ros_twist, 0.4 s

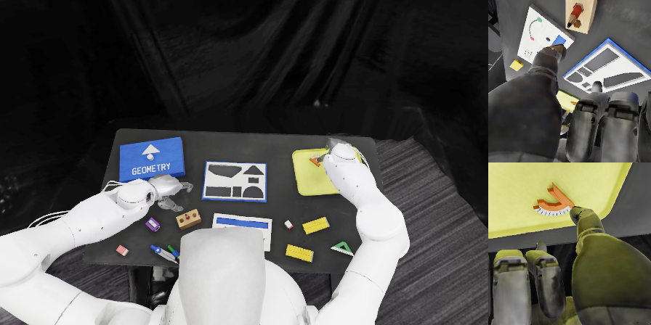R 622 -370 72, 9 11 -99, -77 63 0, 56, tips -51 -64 201, -50 -131 201, -22 -77 99, -3 -78 93, 16 -85 82. L 409 191 154, -6 -20 -98, 96 -29 0, 59, tips -55 59 200, -56 128 199, -28 75 100, -8 77 94, 9 86 86. Camera 78 -28 1154, 43 -1 -90, -1 -100 0

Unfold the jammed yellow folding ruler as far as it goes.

right_twist: {linear: {x: 0.001, y: 0.003, z: 0.010}, angular: {x: 0.00, y: 0.00, z: 0.00}}
right_gripper: {position: 0.060}
right_thumb: {thumb_x: 0.000, thumb_y: 0.000, thumb_z: 0.000}
right_index: {index_x: 0.000, index_y: 0.000, index_z: 0.000}
right_middle: {middle_x: 0.000, middle_y: 0.000, middle_z: 0.000}
right_ring: {ring_x: 0.000, ring_y: 0.000, ring_z: 0.000}
right_little: {little_x: 0.000, little_y: 0.000, little_z: 0.000}
left_twist: {linear: {x: 0.000, y: 0.000, z: 0.000}, angular: {x: 0.00, y: 0.00, z: 0.00}}
left_gripper: {position: 0.061}
left_thumb: {thumb_x: 0.000, thumb_y: 0.000, thumb_z: 0.000}
left_index: {index_x: 0.000, index_y: 0.000, index_z: 0.000}
left_middle: {middle_x: 0.000, middle_y: 0.000, middle_z: 0.000}
left_ring: {ring_x: 0.000, ring_y: 0.000, ring_z: 0.000}
left_little: {little_x: 0.000, little_y: 0.000, little_z: 0.000}
